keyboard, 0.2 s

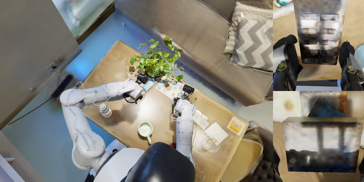R 312 1279 267, 17 92 36, 89 0 -45, 119. L -5 1218 304, 9 99 12, 80 0 -60, 58. Camera 1377, 0 97 26, 100 0 0

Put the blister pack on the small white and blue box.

R> d5 r27 s6 L> d24 r7 s3 e2 x5
